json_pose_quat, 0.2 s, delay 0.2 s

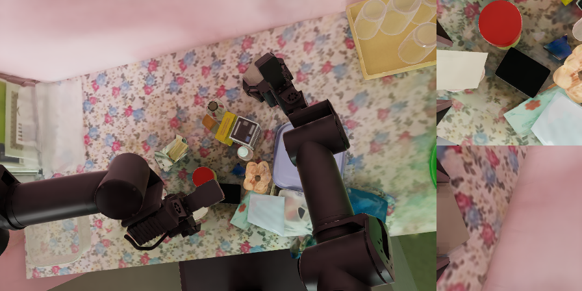R 568 -226 26, 74 37 -56, 45 -89 0, 82. L 222 0 91, -2 0 -100, -94 -34 2, 61. Camera 259 -257 870, 15 20 -97, -14 -97 -22
{"right": {"position": [0.568, -0.226, 0.026], "rotation": [0.107, -0.860, -0.206, -0.455], "gripper": 0.082}, "left": {"position": [0.222, 0.000, 0.091], "rotation": [0.004, 0.818, -0.575, -0.008], "gripper": 0.061}}

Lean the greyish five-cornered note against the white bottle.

{"right": {"position": [0.540, -0.197, 0.097], "rotation": [0.150, -0.829, -0.295, -0.450], "gripper": 0.071}, "left": {"position": [0.241, 0.023, 0.150], "rotation": [0.002, 0.818, -0.576, -0.004], "gripper": 0.062}}
